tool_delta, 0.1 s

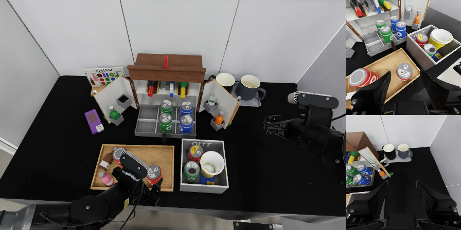R 297 403 256, 8 69 72, 99 2 -13, 70. L -71 532 153, 40 71 58, 83 -1 -56, 71. Camera 638, 0 82 57, 100 0 0

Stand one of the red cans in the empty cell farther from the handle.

R500500500500500500501 L491498527501499500501
